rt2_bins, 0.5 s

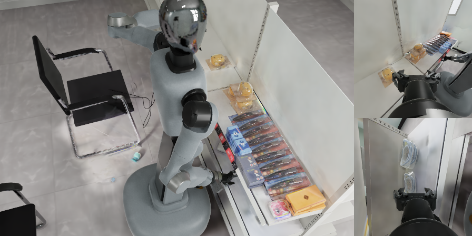R 317 -147 -226, 82 4 -57, -57 -3 -82, 88. L 260 503 212, 53 -52 -67, -70 -72 -1, 102. Camera -308 -945 1432, 19 62 -76, 96 -29 0

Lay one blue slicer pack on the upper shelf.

0 144 138 119 132 130 123 34 128 128 128 128 128 128 0
